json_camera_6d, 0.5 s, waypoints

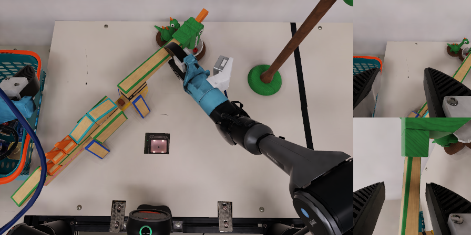R -12 -157 628, -56 -73 39, 15 38 91, 49. L -277 -71 405, 1 -63 78, 100 0 0, 53. Camera 690, 0 -28 -96
{"right": {"position": [-0.012, -0.157, 0.628], "rotation": [0.814, -0.570, 0.107, 0.147, 0.381, 0.913], "gripper": 0.049}, "left": {"position": [-0.277, -0.071, 0.405], "rotation": [-0.001, -0.780, -0.626, 1.000, 0.003, -0.005], "gripper": 0.053}}

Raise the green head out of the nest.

{"right": {"position": [-0.026, -0.177, 0.633], "rotation": [0.813, -0.575, 0.087, 0.164, 0.371, 0.914], "gripper": 0.035}, "left": {"position": [-0.277, -0.071, 0.405], "rotation": [0.000, -0.780, -0.626, 1.000, 0.004, -0.005], "gripper": 0.054}}
